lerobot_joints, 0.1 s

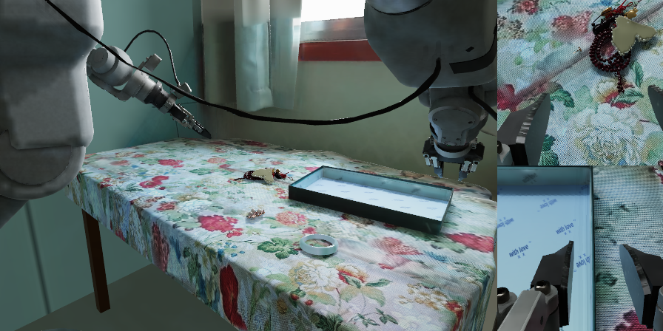R joints -26 12 -28 81 77 -18 -9, 598 -496 110, 73 12 -67, 17 -99 0, 32. L joints 12 -26 56 -131 -80 16 -42, 435 86 136, 67 -36 -65, -47 -88 0, 60. Camera -150 -669 327, 68 68 -29, 71 -71 0
{"right_j1.pos": -25.6, "right_j2.pos": 11.7, "right_j3.pos": -27.5, "right_j4.pos": 81.1, "right_j5.pos": 77.5, "right_j6.pos": -17.7, "right_j7.pos": -8.7, "right_grip.pos": 32, "left_j1.pos": 12.3, "left_j2.pos": -26.2, "left_j3.pos": 56.0, "left_j4.pos": -130.9, "left_j5.pos": -79.7, "left_j6.pos": 16.3, "left_j7.pos": -42.4, "left_grip.pos": 59}

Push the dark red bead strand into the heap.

{"done": true}
